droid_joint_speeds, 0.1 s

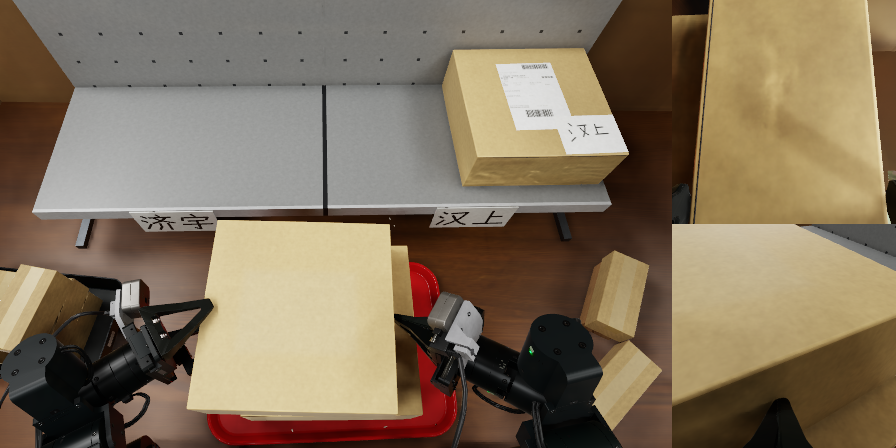R joints 10 30 22 -14 -44 -20, 195 -90 229, 51 81 -28, 85 -52 5, 0. L joints 29 30 10 0 81 -68, 198 163 218, 58 -81 -5, 2 -5 100, 93. Camera 51 0 784, 46 -1 -89, 1 -100 1

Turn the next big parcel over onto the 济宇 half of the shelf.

[0.53, 0.10, -0.04, 0.27, 0.48, 0.24, 1.00, 0.00, 0.00, 0.00, 0.00, 0.00, 0.00, 0.00]
